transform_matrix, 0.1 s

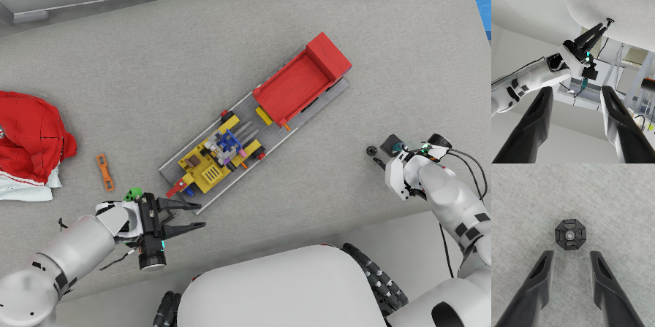R 249 -282 17, 50 31 -81, 58 -81 5, 23. L 213 89 138, -12 -86 -50, 96 3 -29, 30. Camera 204 9 1023, 9 -3 -100, -22 -97 1
right matrix: 0.647 0.578 0.497 0.249 0.492 -0.814 0.307 -0.282 0.582 0.046 -0.812 0.017; gripper: 0.023
left matrix: -0.268 0.955 -0.125 0.213 0.514 0.032 -0.857 0.089 -0.815 -0.294 -0.500 0.138; gripper: 0.030

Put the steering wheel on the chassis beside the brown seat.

right matrix: 0.645 0.581 0.496 0.250 0.493 -0.813 0.310 -0.280 0.584 0.044 -0.811 0.014; gripper: 0.022
left matrix: -0.269 0.955 -0.125 0.213 0.514 0.033 -0.857 0.089 -0.814 -0.295 -0.500 0.138
